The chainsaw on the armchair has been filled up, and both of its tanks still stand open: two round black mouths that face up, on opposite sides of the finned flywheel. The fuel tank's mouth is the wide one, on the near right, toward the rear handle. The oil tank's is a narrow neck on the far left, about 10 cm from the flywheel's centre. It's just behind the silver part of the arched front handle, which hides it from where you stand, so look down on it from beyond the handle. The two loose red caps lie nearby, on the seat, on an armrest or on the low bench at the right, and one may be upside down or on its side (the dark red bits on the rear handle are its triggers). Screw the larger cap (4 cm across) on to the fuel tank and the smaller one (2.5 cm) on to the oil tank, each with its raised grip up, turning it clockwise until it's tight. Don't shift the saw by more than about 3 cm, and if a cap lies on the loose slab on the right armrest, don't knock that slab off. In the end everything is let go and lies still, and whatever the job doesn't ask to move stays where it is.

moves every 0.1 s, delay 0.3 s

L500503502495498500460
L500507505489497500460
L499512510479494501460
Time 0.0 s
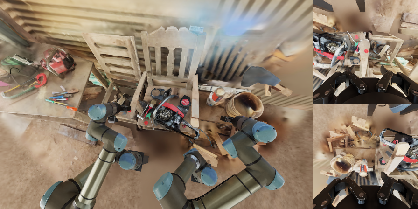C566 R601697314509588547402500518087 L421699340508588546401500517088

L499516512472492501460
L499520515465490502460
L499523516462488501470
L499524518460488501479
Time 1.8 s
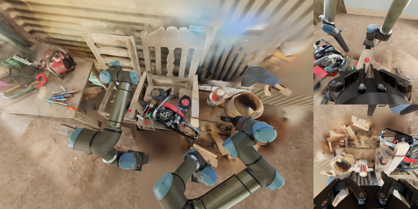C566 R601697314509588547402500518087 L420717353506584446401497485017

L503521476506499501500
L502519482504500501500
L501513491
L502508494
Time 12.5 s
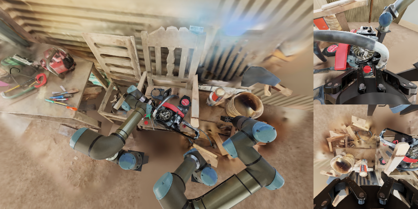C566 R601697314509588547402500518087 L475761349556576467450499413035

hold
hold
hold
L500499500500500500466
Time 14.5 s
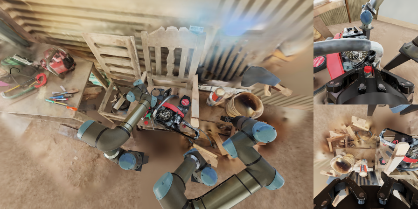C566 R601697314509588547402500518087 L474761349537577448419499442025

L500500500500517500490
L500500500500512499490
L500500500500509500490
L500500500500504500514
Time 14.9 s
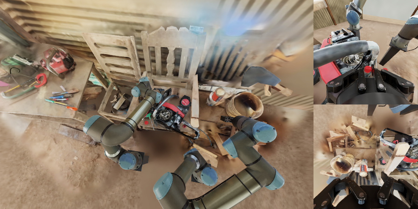C566 R601697314509588547402500518087 L474761349522577440406499465025

L501500500500502500510
L501500500500500500510
L501500500500500500505
L501500500500496500500
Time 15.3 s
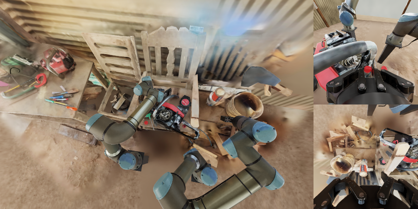C566 R601697314509588547402500518087 L474761349516577438403500474027

L501500500500491500500
L501499500499482500500
L502499501500477500500
L502499501500471500500
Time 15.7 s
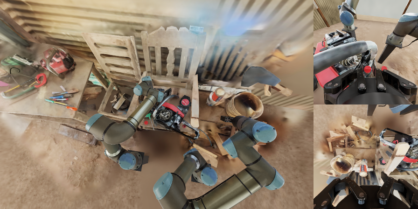C566 R601697314509588547402500518087 L474761349518577438404500472035

L502499501500467500500
L501499501500469500500
L501499501500473500500
L501500501500482500500
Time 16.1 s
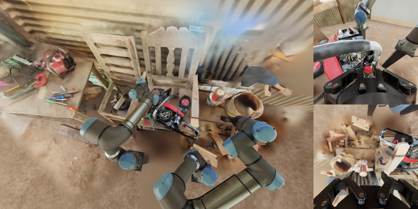C566 R601697314509588547402500518087 L474761349535577446417499445035

L501499501500486500500
L501499501500493500500
L500499500500497500500
hold
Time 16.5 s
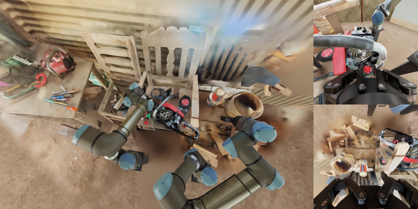C566 R601697314509588547402500518087 L475761349550577460438499422035

hold
hold
hold
L501500500500500499466
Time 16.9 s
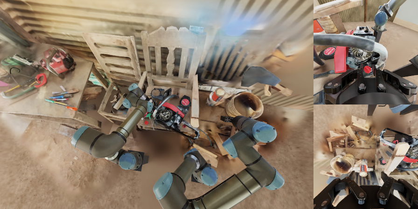C566 R601697314509588547402500518087 L475761349551577462441499419035

L501500500500500500466
L500501500500500500466
L500501500500500500476
L499501500500503500476
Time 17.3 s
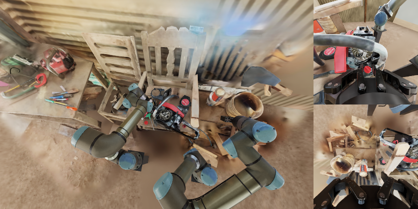C566 R601697314509588547402500518087 L475760349552577462441500419029

L499501500500506500476
L499501499500512500490
L499501499500515501490
L499501499500520501490
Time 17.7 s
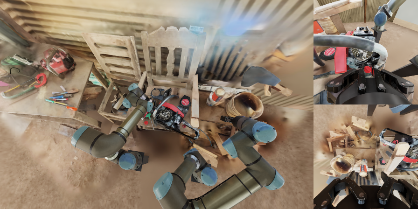C566 R601697314509588547402500518087 L475760349551576461440500420024

L499501500500521501490
L499501500500523500490
L499501500500523500490
L499501500500521500490
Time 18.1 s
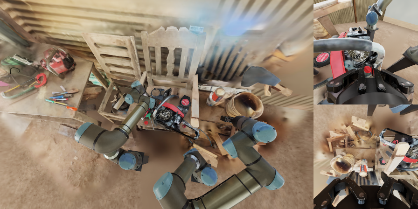C566 R601697314509588547402500518087 L475760349542577452425499434024

L499501499500518500490
L500501500500513500490
L500501500500509500490
L500501500500505500490
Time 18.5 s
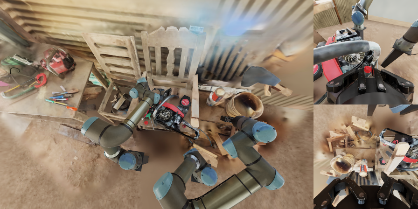C566 R601697314509588547402500518087 L474760349528576442410499456025

hold
hold
hold
hold
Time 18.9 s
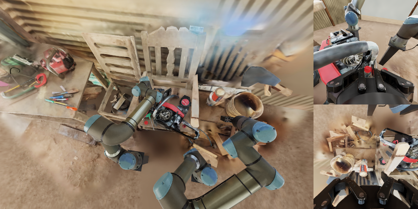C566 R601697314509588547402500518087 L474760349522576439406500466025

L501501500500500500514
L501501500500500500511
L501501500500500500511
L500501500500500500506
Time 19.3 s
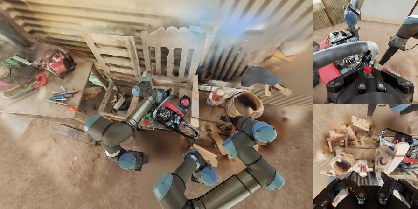C566 R601697314509588547402500518087 L474760349522576439406500466025

L498499506502494501500
L496497511505489502500
L485481518509482504500
L476465520512480506500
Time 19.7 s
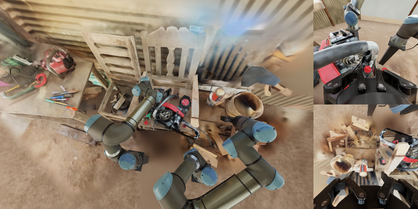C566 R601697314509588547402500518087 L474760349522577439406500466035

L474448511522485512517
L479441500531492518517
L478448473531498520517
L472459455525498517505
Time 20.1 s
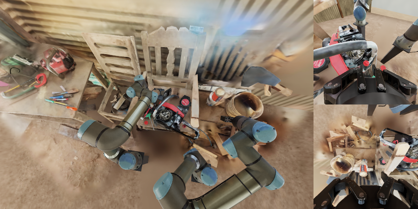C566 R601697314509588547402500518087 L468753355528584454415499447035

L473487443519511510500
L479504446518525507500
L489527457513538503500
L495534466510542502500
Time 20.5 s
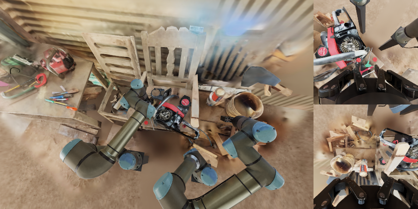C566 R601697314509588547402500518087 L460736345508599487417500444052

L499541473507544500500
L499541472507544501500
L494552482508537500500
L491562492509530501500
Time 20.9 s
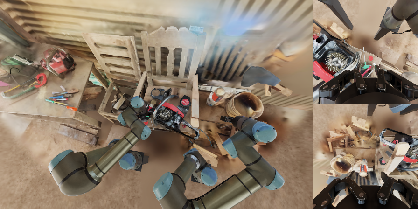C566 R601697314509588547402500518087 L456745330502600501401502486052

L485567510508512500500
L484562520507499499500
L484550524505490498500
L486539520504491499500
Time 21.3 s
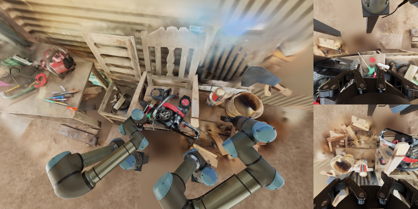C566 R601697314509588547402500518087 L454764325504599511404500529052

L491525514503493500500
L493519511502495500500
L497510505501497500500
L497505502
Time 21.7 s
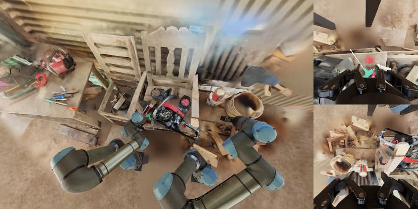C566 R601697314509588547402500518087 L449781332504598517402500522052

hold
hold
hold
L498510499
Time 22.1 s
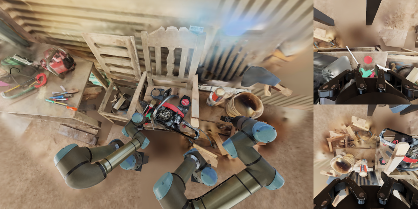C566 R601697314509588547402500518087 L448785334503598519402500518052

L497520499
L497532499
L497535499
L498527499
L499516500
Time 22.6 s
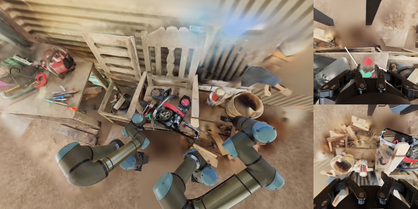C566 R601697314509588547402500518087 L447789334503598519402500518052

L500507500
L500507500
L500504500500500499460
L500502500500500499460
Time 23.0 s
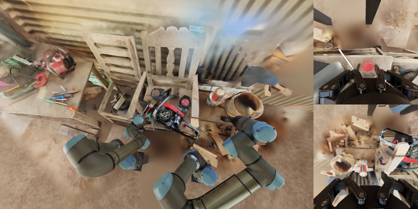C566 R601697314509588547402500518087 L447797334503598519402500518052

L500500499500500499460
L500500499500500500462
L500500499500500500462
L500500500500500500462
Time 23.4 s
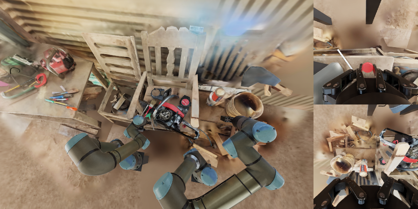C566 R601697314509588547402500518087 L447799334504598519402500518039

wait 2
L500493500
L501486499
L501472496
L501464493502500500490
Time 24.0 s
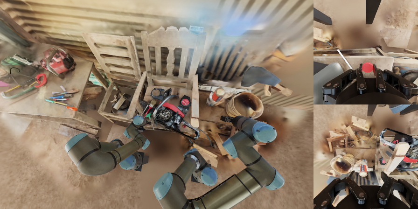C566 R601697314509588547402500518087 L446799334504598519402500518039

L500453481507498498490
L499448469511497497490
L514442471509495490490
L529441481504494484490
